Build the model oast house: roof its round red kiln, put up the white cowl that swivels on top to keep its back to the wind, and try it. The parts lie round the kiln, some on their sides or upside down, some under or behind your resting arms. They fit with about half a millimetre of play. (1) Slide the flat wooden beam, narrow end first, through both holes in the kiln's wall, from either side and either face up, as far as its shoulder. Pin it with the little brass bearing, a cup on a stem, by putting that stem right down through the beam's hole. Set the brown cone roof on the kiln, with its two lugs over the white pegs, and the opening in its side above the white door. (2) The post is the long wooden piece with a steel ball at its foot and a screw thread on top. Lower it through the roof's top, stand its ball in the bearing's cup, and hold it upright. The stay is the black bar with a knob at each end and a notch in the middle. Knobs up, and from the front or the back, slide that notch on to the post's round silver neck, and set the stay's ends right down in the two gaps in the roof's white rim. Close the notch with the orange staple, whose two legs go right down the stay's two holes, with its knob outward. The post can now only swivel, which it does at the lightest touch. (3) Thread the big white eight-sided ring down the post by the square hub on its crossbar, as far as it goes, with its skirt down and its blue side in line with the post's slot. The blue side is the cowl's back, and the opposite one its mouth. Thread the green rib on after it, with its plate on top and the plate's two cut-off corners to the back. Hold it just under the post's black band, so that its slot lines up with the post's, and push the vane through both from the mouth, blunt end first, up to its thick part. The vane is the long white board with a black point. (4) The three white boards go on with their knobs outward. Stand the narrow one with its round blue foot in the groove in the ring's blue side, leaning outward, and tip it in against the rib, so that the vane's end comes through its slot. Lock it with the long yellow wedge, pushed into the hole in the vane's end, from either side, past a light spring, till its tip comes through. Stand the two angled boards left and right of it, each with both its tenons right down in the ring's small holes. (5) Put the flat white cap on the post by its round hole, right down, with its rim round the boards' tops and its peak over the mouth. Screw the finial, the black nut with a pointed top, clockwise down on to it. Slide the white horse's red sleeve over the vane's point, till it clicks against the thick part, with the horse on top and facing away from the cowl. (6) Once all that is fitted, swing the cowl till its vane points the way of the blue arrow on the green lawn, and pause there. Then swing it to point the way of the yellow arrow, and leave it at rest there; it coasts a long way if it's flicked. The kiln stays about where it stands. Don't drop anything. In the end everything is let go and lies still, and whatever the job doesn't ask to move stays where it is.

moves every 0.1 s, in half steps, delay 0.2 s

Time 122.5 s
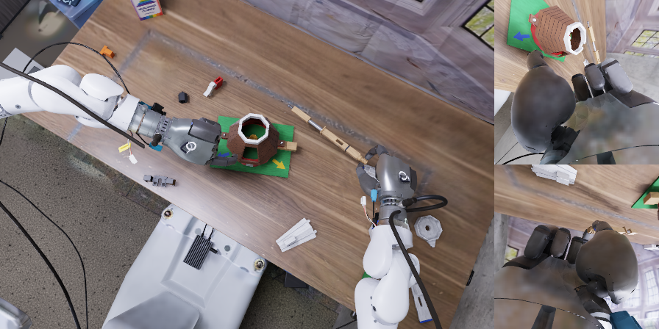C577 R573693298487591540437523426012e542656157 L479687304538585536590473467079e348628289

R493430496496480474491 L484500490482476496494
R494438499497484479491 L486500491486482499500
R492434500497484479491 L487500495486480499495
R485432501494480474491 L489498495482476496495e474506478
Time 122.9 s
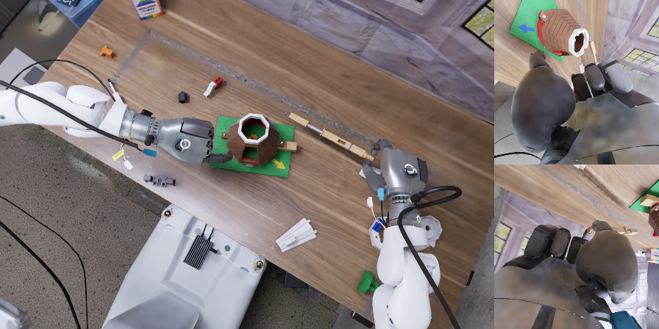C577 R572681297496592538449531419012e546648156 L476686303534588532594469483073e343627285

R489438504497484479491 L489502495486482497500e480508479
R485438505499484479491 L491504496486480497495
R477438503496480474491 L492500500482474496495
R480446506497484479491e507492514 L490502498486482499500
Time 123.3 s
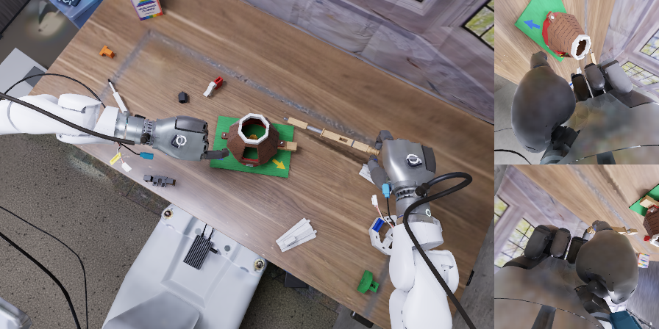C577 R569670297505594534464534413012e549642156 L474686303532590528594466501065e339627282

R478448507497484479491e506498520 L492504500486482499494
R467442511495480476491 L497500505482474496494
R475446511498484481491 L497502503488480497500
R473448510499484479491 L498504501486482499495
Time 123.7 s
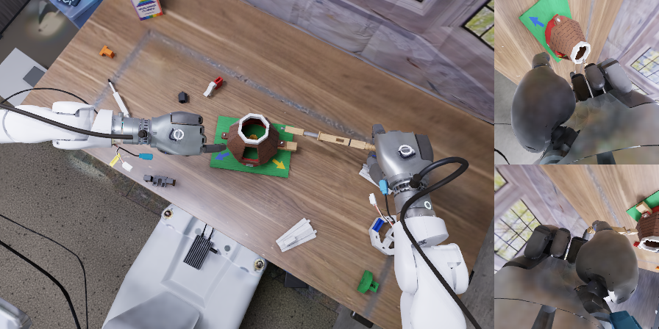C577 R564660298516593532481535408012e551639159 L473685304530592523591465520056e337627279

R463450510496480474491e509490533 L499504506482476496495
R467456511496484481491e505498532 L498504508488482497500e496516491
R461454516498484481491 L501506504486482499495e500522492
R455454516495480476491 L506502512482476496494
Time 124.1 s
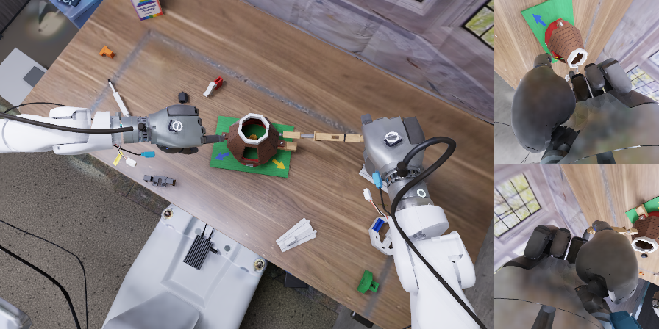C577 R558651299525591532497534406012e553636164 L472686305528594519587466535051e336628278

R458458515498482481491 L504502509486480497500
R459458517498484481491 L506504508486482497495
R450460519495482476491 L509504512482478496495
R450460519499482479491 L507504512486480497500
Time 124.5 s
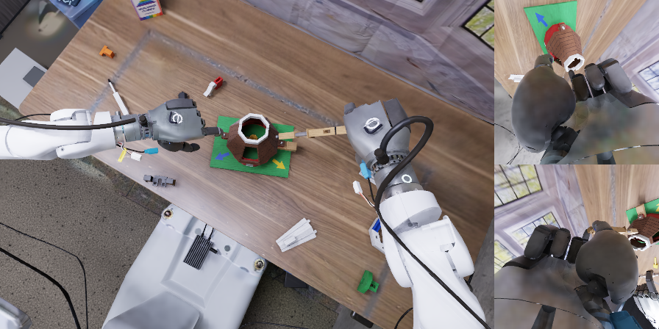C577 R551645302534588532512530405012e554633171 L473686308528595514580469551042e336631278

R450462519498482481491 L509504512486482497495
R446466520495482478491 L513504515484478496495
R446466522497484479491 L512504517486480497500e516538500
R445466524499484479491 L512504517486482497494e519542498
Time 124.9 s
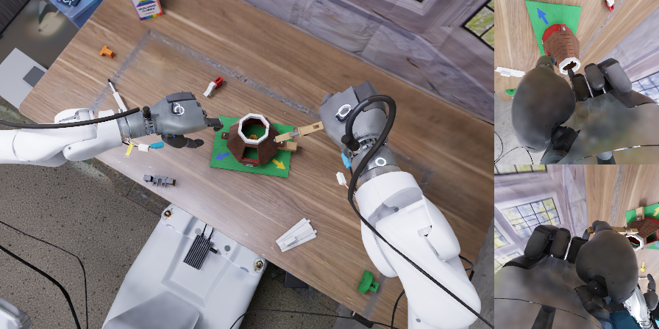C577 R541638305542584535528524407012e555630181 L474687312528596508570474566034e339635279

R437468524497482479491 L513506522484478496494
R437470524496482481491 L513506524485478494500
R439472525496482481491 L518506521485480494496
R438476527497484479491 L517508524484480496495
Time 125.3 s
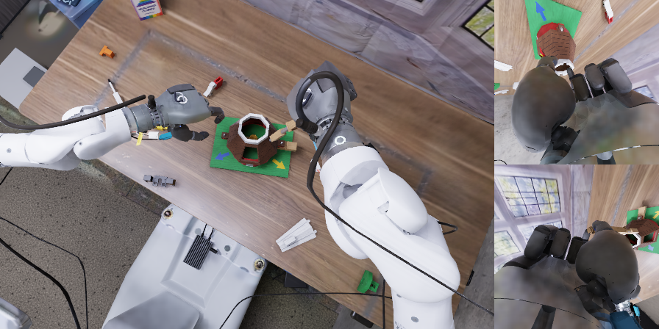C577 R529632310549578538541517411012e554627193 L477687316530595503560479577028e344642279

R432478529497484479491 L518506527484480496500
R455486518499490487491 L513502515490488498500
R457490519498490489491e494466527 L514504518492488498500
R447494525497490485491e489458537 L519506525488484497500
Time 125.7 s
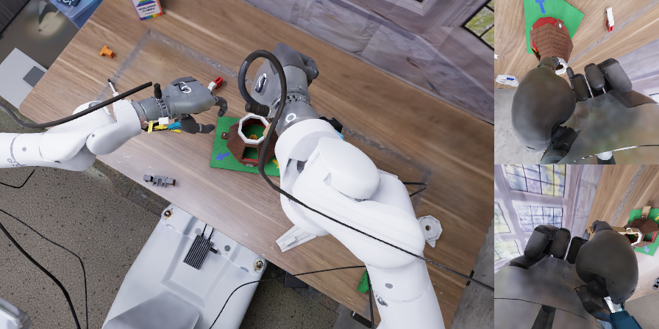C577 R517629314555572542553509415012e551621205 L479688322531595498548486586023e350647281

R432494529498486483491 L522508530486480497500
R452496520497490487491 L516504518490486498500
R463510516498494491491 L524508528486482497500
R467520517498496491491e492484517 L531512542482476496500
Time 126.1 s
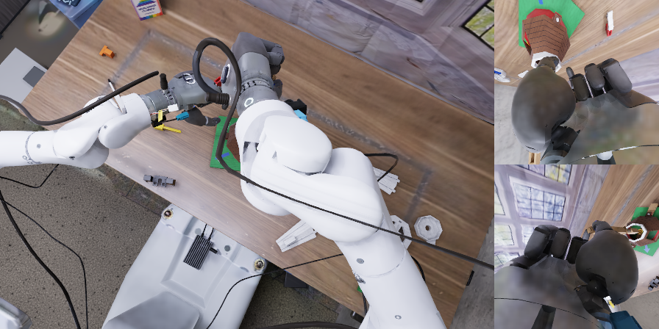C577 R507628318558568545559503419012e549617211 L482689326533594495539491592023e356650283

R471522512497496495491e496482509 L527508535486482497500
R489508504 L525506526492488498500
L523508526492490498500
L521510523492490498500
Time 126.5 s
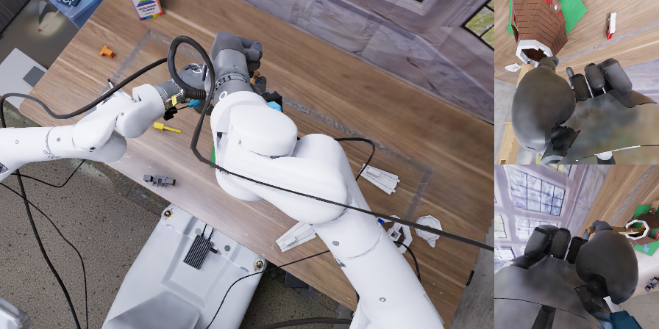C577 R502631321559567545561500421012e548614214 L487690334536593492527498596023e365653285

L516508520494492501500
Re507482489 L513506515496494501500
Re509480490 L511504513496496499500
R504500499 L510506510496496499500
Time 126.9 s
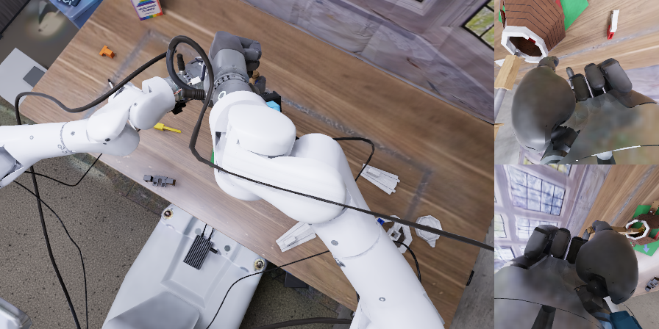C577 R502631321559567546561501421012e548614214 L490692338537593490521502598023e370654286

L510504510496494499500
L512502511496494499500
L510504509
L505504505
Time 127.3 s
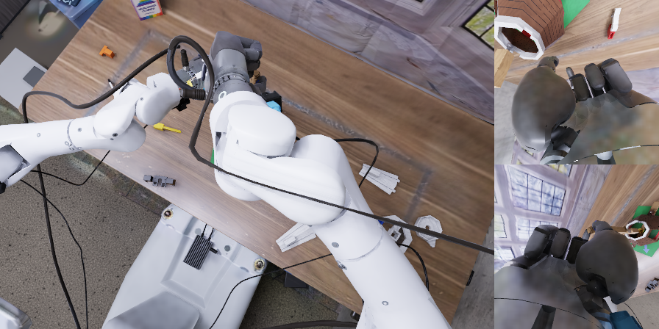C577 R502631321559567545561500421012e548612213 L492692340538592489518504598023e373654287

Re504488493 L502504500
Re503488495 L503502497
L503502497
L503502497
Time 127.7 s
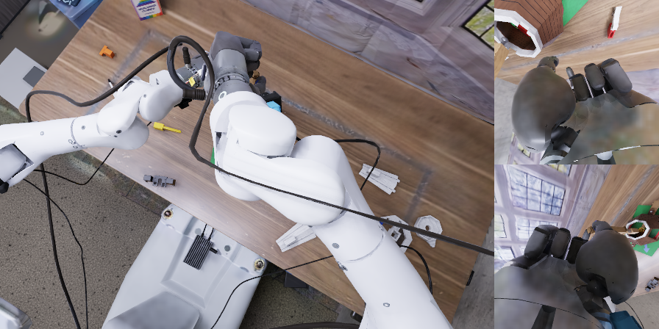C577 R502631321559567545561500421012e549611213 L492692341538592489517505598023e374654287

hold
hold
hold
hold
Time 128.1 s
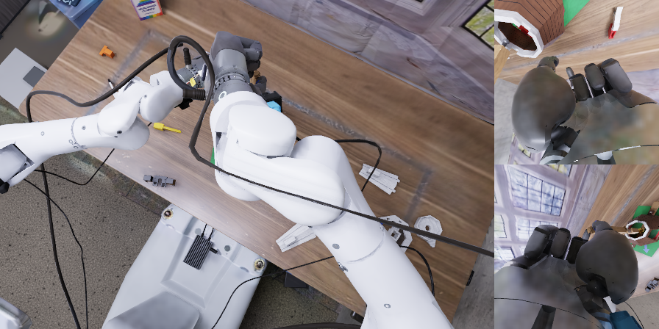C577 R502631321559567545561500421012e549611212 L493693341538592489518505598023e374654287

hold
R500510502504498499491
R501522504511496498491
R500534500506496499491
R499536496
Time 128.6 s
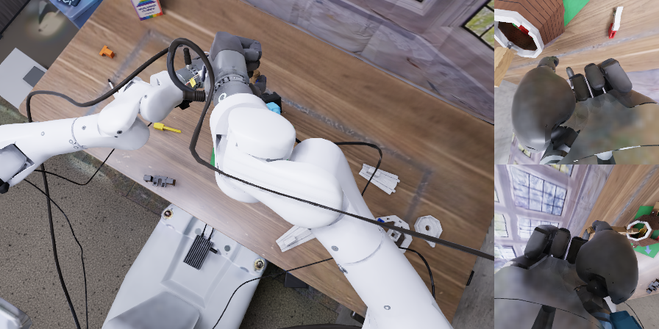C577 R502632322559564549562503421012e549612211 L493693341538592489518505598023e375654287

R500532498
R500532500
R500534500
R500534498
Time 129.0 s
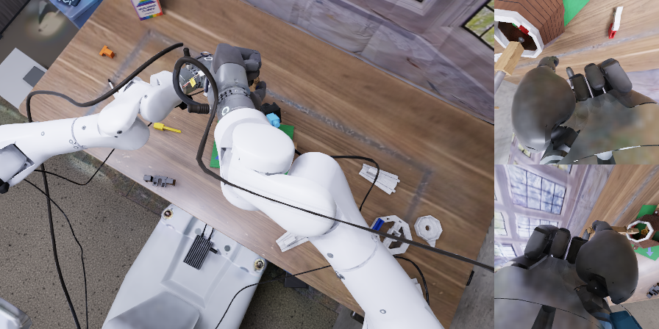C577 R502638321559564550563504422012e550616209 L493693341538592489517505598023e375654287

R500534498
R499534498
R499536498
R500536498
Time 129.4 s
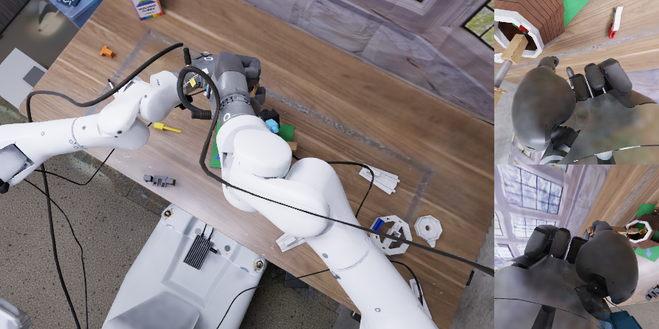C577 R502644321559564550563504422012e550620208 L493693341538592489517505598023e375654287

R500532498
R500528500
R500522500
R500516498
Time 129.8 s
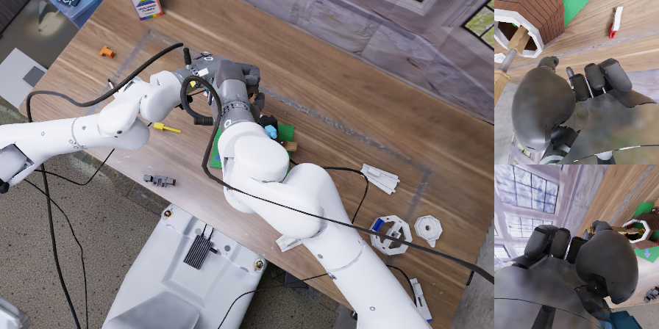C577 R502649321559564550563504422012e551622207 L493693341538592489517505598023e375654287

R500514498
R500516500
R500518500
R500518498
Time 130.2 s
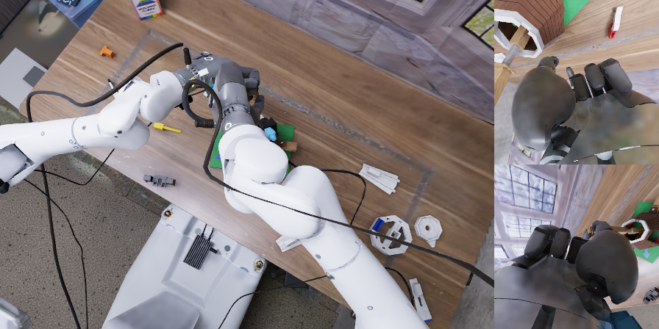C577 R502652321559564550563504422012e551624206 L493693341538592489517505598023e375654287

R500512498
R500508500
hold
hold
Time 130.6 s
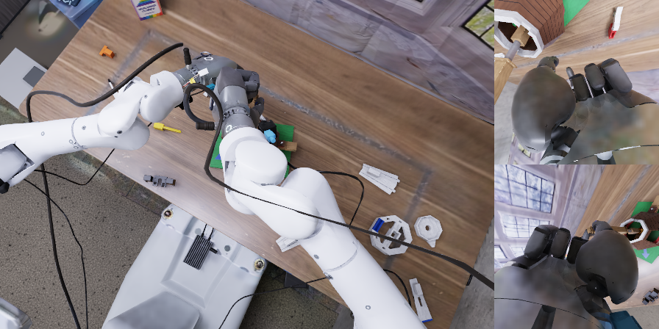C577 R502654321559564550563503422012e551625205 L493693341538592489517505598023e375654287

hold
R500504500
R500506500500496500491
R500506500
R504508499
R504508501
R502508500
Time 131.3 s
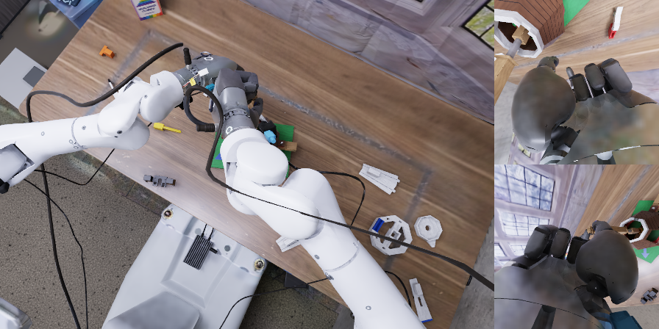C577 R502655321557564551564504423012e551625205 L493693341538592489517505598023e375654287

R502508499
R502508499
R502510499
R500512500
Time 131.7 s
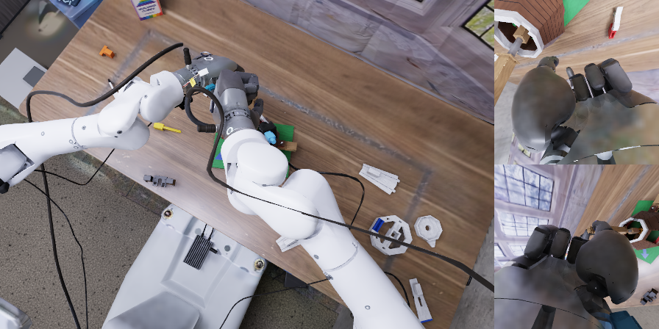C577 R502656321558564551564503423012e551626205 L493693341538592489517505598023e375654287

R500514500
R500514498
R500510498
R500508498
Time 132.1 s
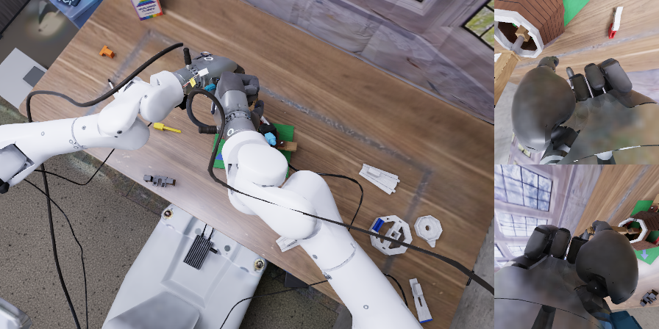C577 R502659321557564551564504423012e551627204 L493693341538592489517505598023e375654287

R500506498
R500506498
R502504499
hold
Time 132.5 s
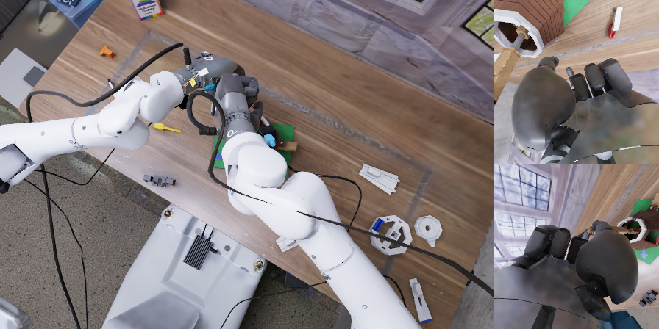C577 R502659321558564551564504423012e550627204 L493693341538592489517505598023e375654287

hold
hold
hold
hold
R500500500
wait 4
R500498500
hold
hold
hold
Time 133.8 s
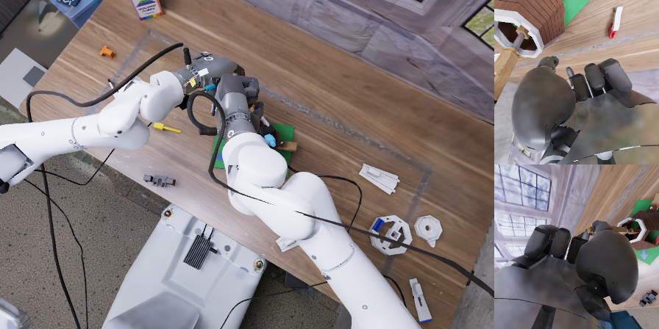C577 R502659321558564551564503423012e551627204 L493693341538592489517505598023e373654286

hold
L475508484
L452516468
L435526460501498502500
L459518474
L461516473
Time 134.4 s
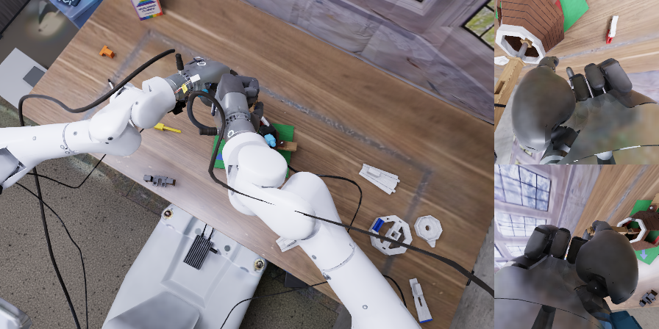C577 R502659321558564551564503423012e551627204 L485695336537592490517504598023e367655284

L450516466
L436526458
L457520472
L459516474501498502500
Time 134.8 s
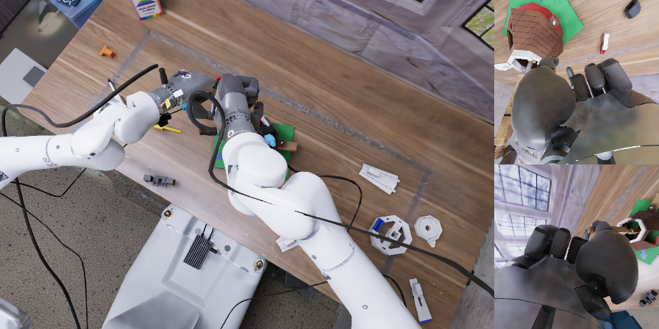C577 R502659321558564551564503423012e551627204 L477698330537592490517504599023e359656280

L448516467
L436524456
L457520472
L459516472
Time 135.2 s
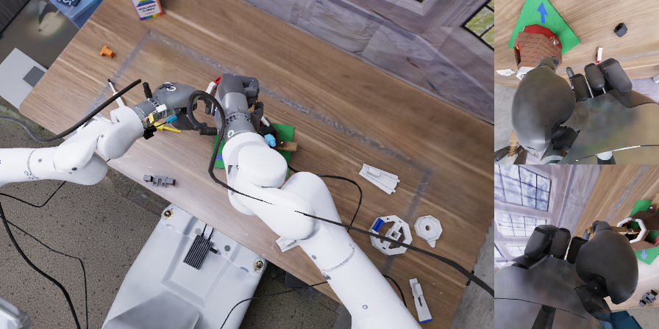C577 R502659321558564551564503423012e551627204 L467701324537593491516503599023e350656274

L450516466502498500500
L438524459
L460518470
L457516472501500502505
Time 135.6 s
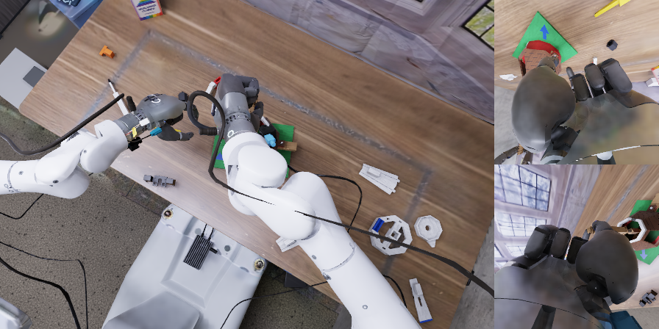C577 R502659321558564551564503423012e551627204 L458704318537593492515502599023e341655268

L450516466501500502505
L436526456
L459516472
L457514474501500502500e467486457
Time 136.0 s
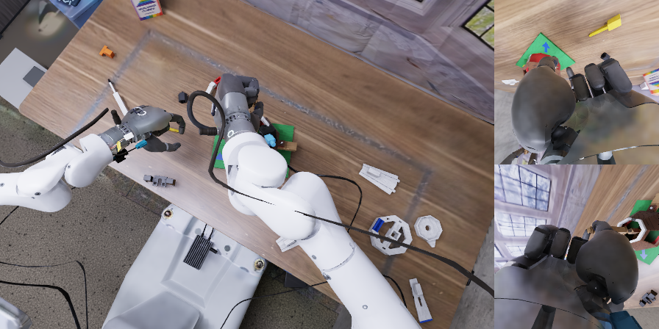C577 R502659321558564551564503423012e551627204 L449707312536593493514502599025e332651260

L450516466e459480445
L437526453500498502500
L456520467
L458518468
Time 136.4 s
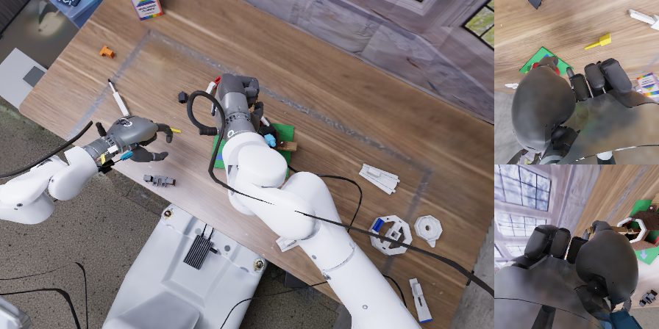C577 R502659321558564551564503423012e551627204 L440710307536593494514501599025e324646252

L450516466
L440524459499500504500e463476428
L453520471e476492443
L463518473498498501505
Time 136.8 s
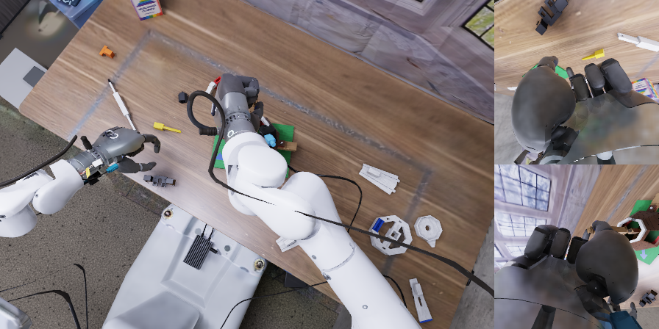C577 R502659321558564551564503423012e551627204 L432713301535594495514500599025e318641243

L469512476500498500505
L469514476
L474512480
L479508485
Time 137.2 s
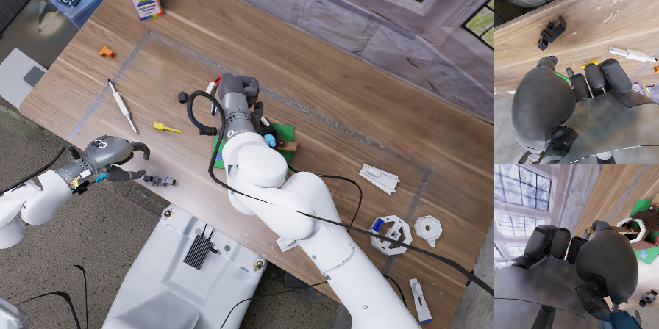C577 R502659321558564551564503423012e551627204 L426715297535594495513500599028e315639234

L482506490
L486506491
L486506491
L488504491501500502500
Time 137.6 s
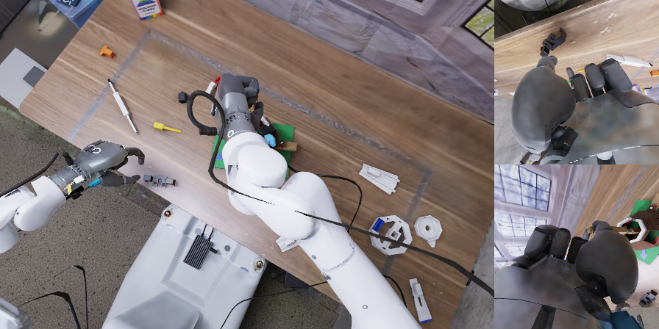C577 R502659321558564551564503423012e551627204 L422717294534594495513500599028e313637229

L486504491
L494502492
L497502495
hold
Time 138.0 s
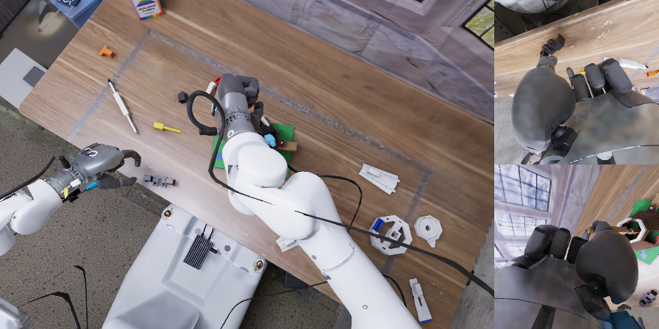C577 R502659321558564551564503423012e551627204 L420718293533594496512500599028e312636227

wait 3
L504528499
L509554498
L508550494
L510542494
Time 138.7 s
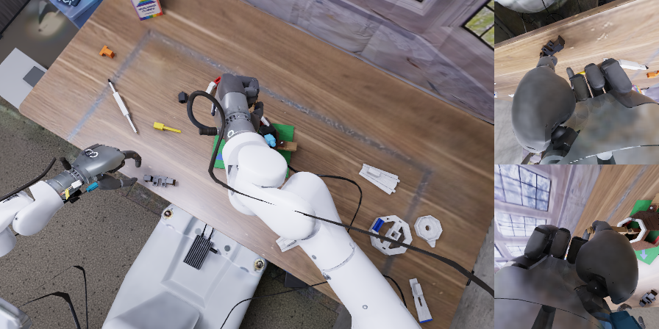C577 R502659321558564551564503423012e551627204 L420723293533594496512499599028e313638228

L511536496
L509536498
L507528497
L506522499
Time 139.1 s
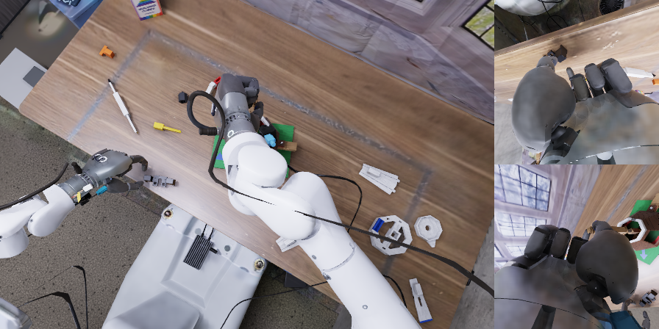C577 R502659321558564551564503423012e551627204 L422730292534594496512500599028e315642231

L506518499
L506516499
L507514497
L506510499
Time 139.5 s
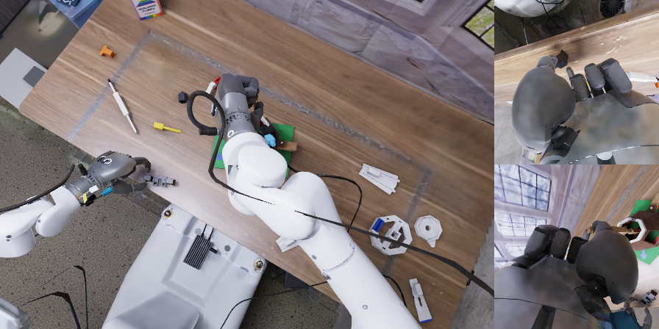C577 R502659321558564551564503423012e551627204 L423733292533594496512500599028e316644232

L504512499
L504514501
L504510499
L504502499500502500470
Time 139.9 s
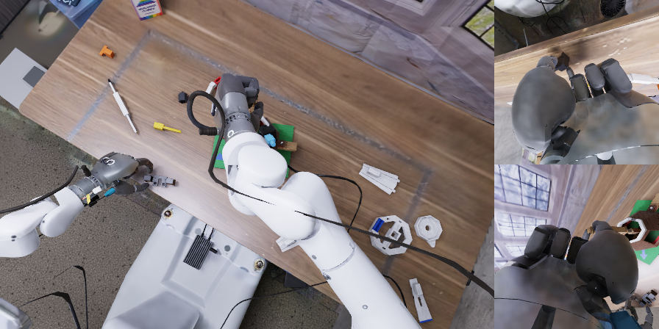C577 R502659321558564551564503423012e551627204 L424736292533594496512500599028e317646232

L502500500500502500470
L500500500500500500490
L500500502500500500490
L500500500500500500490
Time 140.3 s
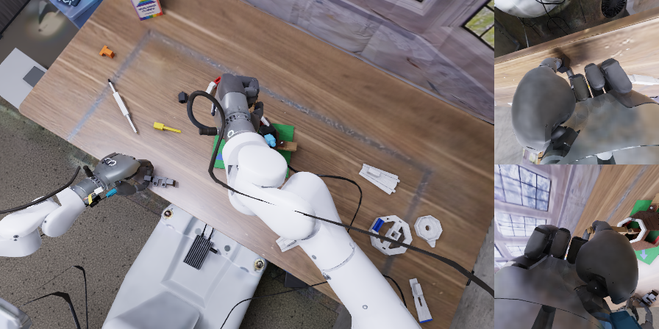C577 R502659321558564551564503423012e551627204 L424736292533594496513500599013e317646232

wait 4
R500500500500492500491 L505472505
R500500500500484500491 L508444510
R506500499500484500491 L524440530500498500490
R506500499500486500491 L537452545
R506500499500488500491 L545456554
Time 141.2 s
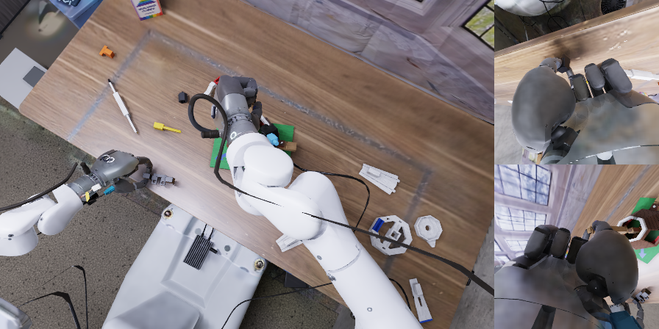C577 R501660321552564556571504429012e551626203 L425729294533594495512501599013e318646235

R508500500500488500491 L549454552502498499490
R506500499500488500491 L549458552502496499490
R508500500500488500491 L554458551500496498490
R506500499500488500491 L554458550
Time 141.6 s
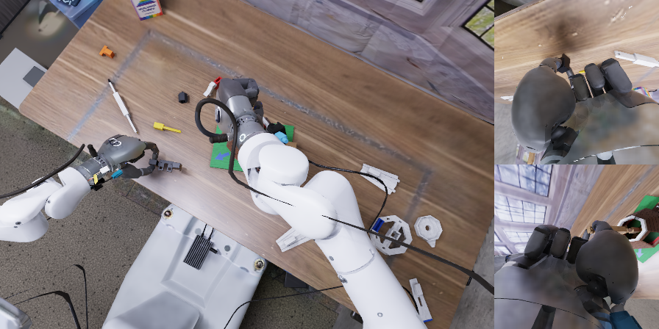C577 R501660321547564561577504437012e552625201 L433722304532595496510501599013e323650243

R508500500500488500491 L556456550500498498490
R506500499500488498491 L554458550
R508500500500488498491 L555458548500496498490
R508500502500488500491 L555460548
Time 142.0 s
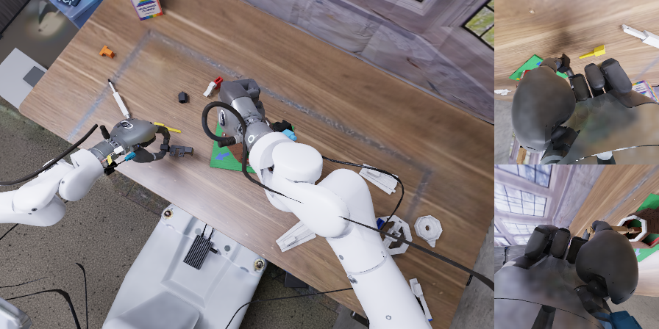C577 R501660321540564565583504445012e553624200 L443715313532595495508502600013e331656253

R510500502500488500491 L557460546501498496490
R508500500 L557460546
R508500500 L557462546499498498490
R506500499 L558462544
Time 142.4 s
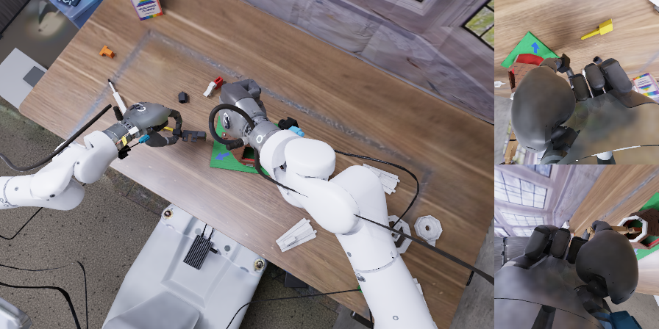C577 R501660321535564569588504452012e553623200 L452708322533594495506503600013e341659263

R506500499 L558462544
R506500499 L558462542499498498490
R506500499 L558462540
R504500501 L561462539
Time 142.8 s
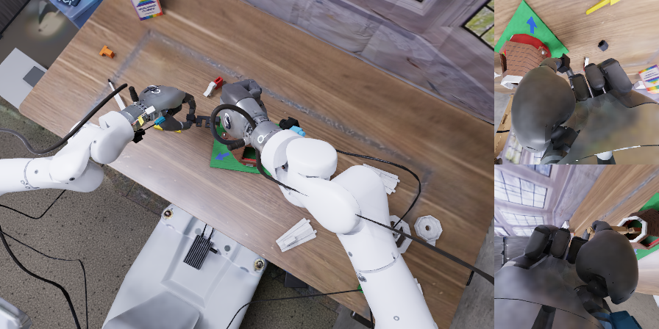C577 R501660321535564569588504452012e553623200 L463702330534594494504505600013e352660273

L565464538500502498490e565502531
L564468533e564502525
L568474526499504498490
L571474523500506498490
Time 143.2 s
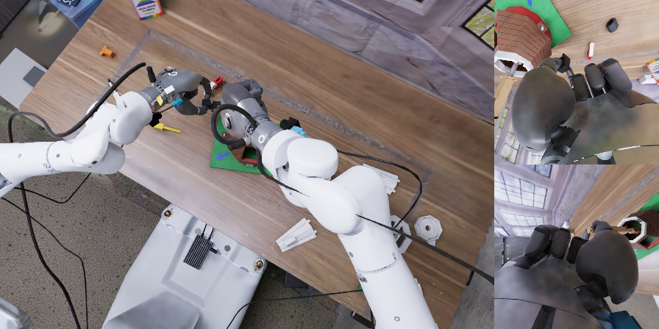C577 R502660321535564569588504452012e553623200 L474696337535594494505505600013e364659280

L572472519500506498490
L566486499504506501490
L557498482506508501490
L548508472504508501490
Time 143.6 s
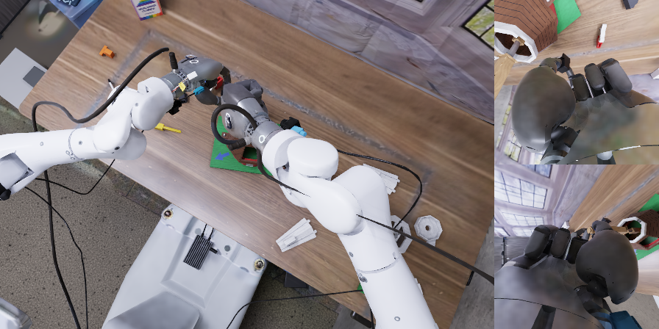C577 R502660321535564569587504452012e553623200 L487691341535593494508504600013e375658284

L537508480504506501490e528514492
L525502487e523514491
L513508480
L503508480500502500490
